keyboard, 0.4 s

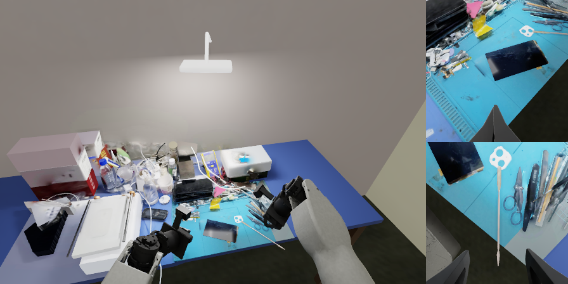R 204 676 455, -24 95 21, 62 -1 79, 54. L -90 672 397, 42 65 63, 84 -1 -55, 0. Base. Camera 807, 0 59 81, 100 1 0

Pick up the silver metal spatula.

R> d3 f48 w6 k1 e1 l2 x30 L> d12 f20 w23 e1 j1
